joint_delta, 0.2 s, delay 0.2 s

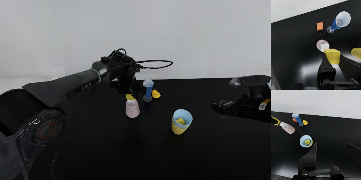R joints 8 60 -36 1 29 -2, 282 -261 237, 63 8 -77, 13 -99 0, 83. L joints -32 116 -93 7 57 -23, 398 68 167, 26 -6 -96, -25 -97 -1, 31. Camera 20 33 629, 66 2 -75, -1 -100 -4

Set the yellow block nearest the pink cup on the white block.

L512537453495521494494
